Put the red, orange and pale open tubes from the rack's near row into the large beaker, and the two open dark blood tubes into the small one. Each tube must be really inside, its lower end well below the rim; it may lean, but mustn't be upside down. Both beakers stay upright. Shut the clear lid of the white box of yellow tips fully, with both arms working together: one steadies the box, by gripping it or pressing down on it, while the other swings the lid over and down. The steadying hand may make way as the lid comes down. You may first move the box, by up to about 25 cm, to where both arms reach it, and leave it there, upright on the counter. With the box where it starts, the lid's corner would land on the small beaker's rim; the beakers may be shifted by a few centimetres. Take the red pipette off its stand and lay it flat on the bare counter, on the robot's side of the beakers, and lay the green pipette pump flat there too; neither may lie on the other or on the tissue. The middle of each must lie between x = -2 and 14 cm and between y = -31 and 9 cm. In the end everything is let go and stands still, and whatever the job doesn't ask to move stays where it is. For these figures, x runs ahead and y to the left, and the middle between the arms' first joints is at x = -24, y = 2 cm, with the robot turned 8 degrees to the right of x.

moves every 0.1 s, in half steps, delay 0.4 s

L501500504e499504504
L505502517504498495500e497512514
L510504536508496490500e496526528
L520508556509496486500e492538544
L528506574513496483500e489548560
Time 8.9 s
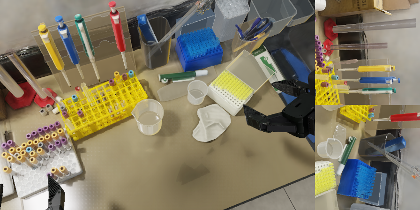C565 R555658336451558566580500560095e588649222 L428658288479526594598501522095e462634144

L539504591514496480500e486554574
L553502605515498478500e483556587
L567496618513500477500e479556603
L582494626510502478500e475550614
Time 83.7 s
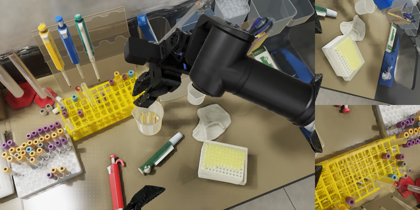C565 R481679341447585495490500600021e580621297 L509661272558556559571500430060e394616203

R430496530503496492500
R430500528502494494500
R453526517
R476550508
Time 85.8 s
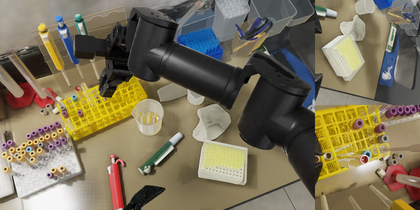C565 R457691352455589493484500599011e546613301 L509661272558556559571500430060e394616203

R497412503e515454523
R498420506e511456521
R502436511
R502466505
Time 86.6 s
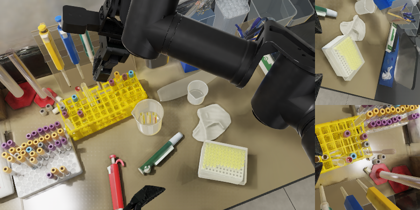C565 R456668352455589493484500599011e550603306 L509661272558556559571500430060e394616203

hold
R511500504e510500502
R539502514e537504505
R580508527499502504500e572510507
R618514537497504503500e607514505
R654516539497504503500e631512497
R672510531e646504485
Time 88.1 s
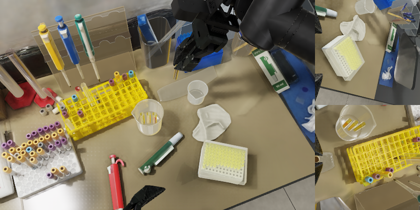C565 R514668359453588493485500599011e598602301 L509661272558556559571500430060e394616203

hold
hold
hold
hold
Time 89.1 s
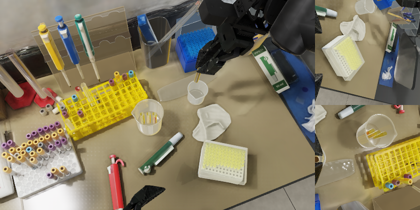C565 R526669357455589494485499599011e607600296 L509661272558556559571500430060e394616203

R499560496
R499550496
R499528497498500499514
R501514498498500499511
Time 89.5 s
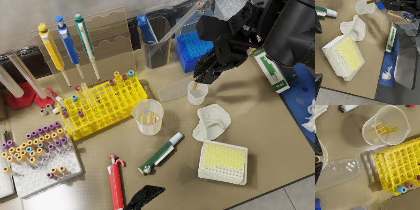C565 R526683357455589494485499599011e606605295 L509661272558556559571500430060e394616203

R500504500500500500508
R498502499
R498482499
R498462499
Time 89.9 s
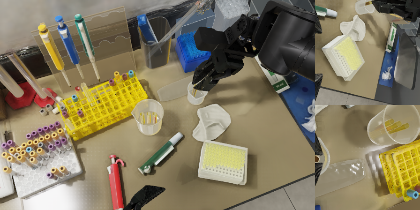C565 R526690357455589494485500599016e604608295 L509661272558556559571500430060e394616203

R499444502
R501438504
R499460504
R499484504
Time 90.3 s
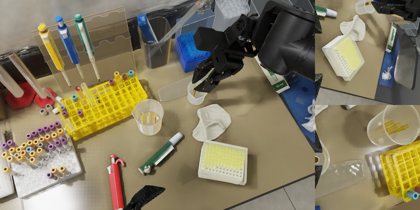C565 R526689356455589493485500599021e604607295 L509661272558556559571500430060e394616203

hold
hold
hold
R489500502e492502504
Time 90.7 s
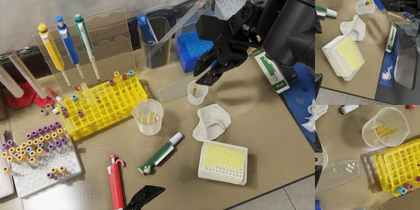C565 R526680357455589493485500599021e606604295 L509661272558556559571500430060e394616203

R456502509501502504500e472512513
R409502516500502506500e442522525
R367502515499502508500e410528535
R332496511500502511500e388528538
R313494498501502509500e371524533
R304488483499500508500e361516526
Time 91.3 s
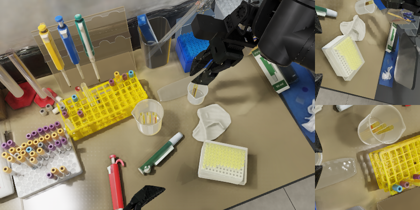C565 R521681358454589494486500599021e601605297 L509661272558556559571500430060e394616203

R305480469500498506500e355508517
R321478460e366500506
R346476454e382494497
R384480457e408492494
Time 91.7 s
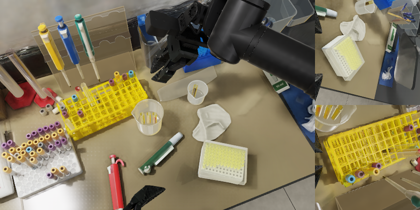C565 R490681359449586495489500599021e581610303 L509661272558556559571500430060e394616203

R429486472e444494495
R470494489e475496497
R493500502
hold
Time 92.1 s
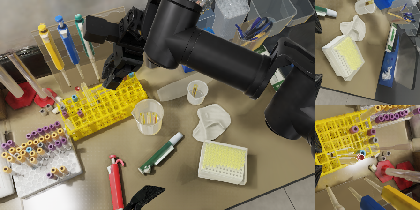C565 R458677352448585494488500599021e557611305 L509661272558556559571500430060e394616203

hold
hold
hold
hold
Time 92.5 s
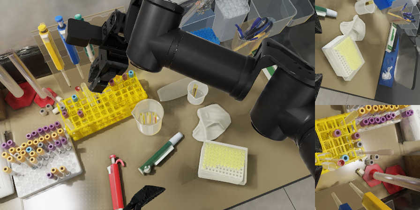C565 R452676349447585494488500599021e551610304 L509661272558556559571500430060e394616203

R500520500
R500538500
R503554497
R502558494
R502548494
R502536494
R501528498
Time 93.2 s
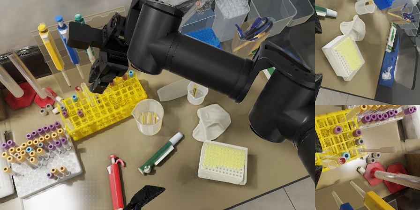C565 R452680350447585495488498599021e550611303 L509661272558556559571500430060e394616203

R501528498
R501520496
R501510496e501494503
R501504498497500501486e502492505
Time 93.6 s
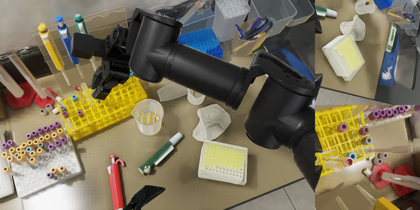C565 R452688350447585495488499599021e549614301 L509661272558556559571500430060e394616203

R505500504500500500486
R505500504500500500490
hold
hold
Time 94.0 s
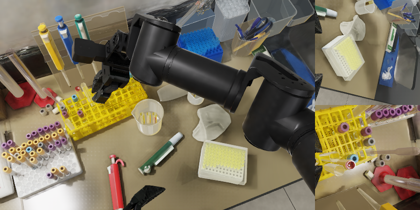C565 R451691349447585494488500599019e548615301 L509661272558556559571500430060e394616203

hold
R500484500500500500504
R502466501
R499444502
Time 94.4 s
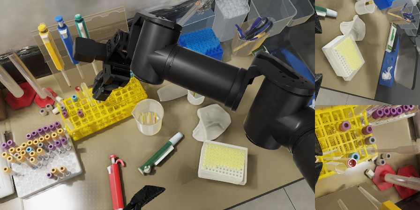C565 R452691350447585494488499599011e549614302 L509661272558556559571500430060e394616203

R497434501
R497422501
R497412503
R496420505e510456521
R496434505e506460517
